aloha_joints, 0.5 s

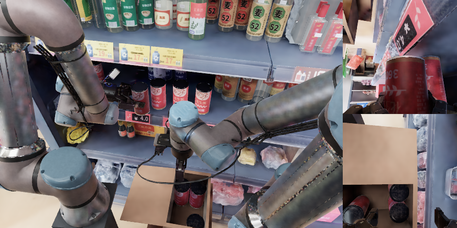R joints 134 -97 149 -149 -97 139, 158 -7 -321, 17 -2 -99, 98 -8 17, 88. L joints 87 -67 144 -201 -155 55, 390 168 -211, 17 -93 -34, 98 18 0, 66. Camera -328 -6 373, 74 6 -67, 8 -100 0
[1.513, -1.164, 2.516, -3.500, -2.713, 0.965, 0.76, 2.344, -1.689, 2.605, -2.608, -1.698, 2.434, 1.00]

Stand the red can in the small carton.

[1.430, -1.150, 2.572, -3.649, -2.686, 0.873, 0.29, 2.283, -1.799, 2.521, -2.395, -1.663, 2.377, 1.00]
